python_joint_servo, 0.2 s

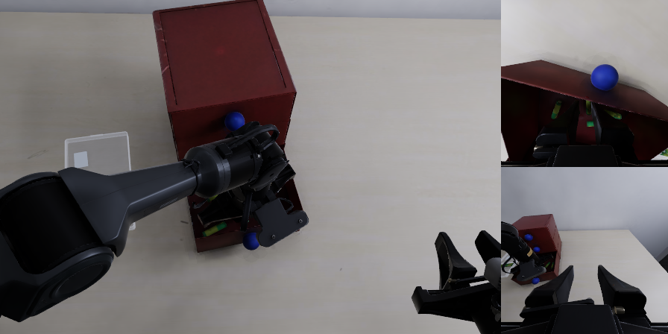R joints 4 14 -19 1 35 1, 175 -286 244, 91 8 -41, 8 -100 -2, 41. L joints -51 131 -96 3 58 95, 293 -40 26, 7 2 -100, -54 84 -2, 21. Camera 14 -19 722, 46 -3 -89, 3 -100 5
right.servo_j([0.075, 0.237, -0.326, 0.016, 0.616, 0.011])
right.gripper.move(0.041)
left.servo_j([-0.889, 2.294, -1.676, 0.048, 1.018, 1.657])
left.gripper.move(0.021)

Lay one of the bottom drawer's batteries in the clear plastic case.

right.gripper.move(0.042)
left.servo_j([-0.886, 2.298, -1.674, 0.058, 1.008, 1.652])
